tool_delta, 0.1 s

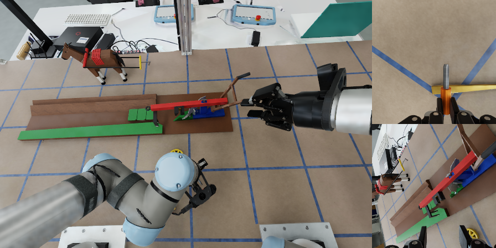R 153 375 212, -63 65 42, 56 76 -34, 43. L 1 631 73, 13 99 9, -82 16 -56, 13. Camera 696, -4 91 41, 100 5 0

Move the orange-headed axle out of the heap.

R500500500500500500499 L506416533500500500487
